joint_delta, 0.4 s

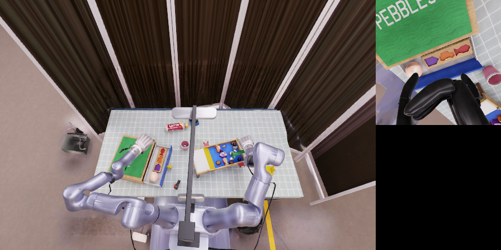R joints 90 -49 -32 -111 -15 35 -35, 413 -337 177, -28 4 -96, 94 23 -27, 20, tips -27 95 106, -49 112 132, -43 80 79, -55 82 65, -70 76 55. L joints -13 -56 -56 -119 1 17 117, 396 281 210, -9 -15 -98, 83 -55 0, 70, tips 32 81 127, 50 137 140, 44 69 83, 55 73 67, 70 70 57. Camera -106 -2 1348, 51 3 -86, 4 -100 -1

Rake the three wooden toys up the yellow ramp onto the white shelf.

R571493485496566481489480t500500500i500500500 L500500500500500500500503t500500500i500500500
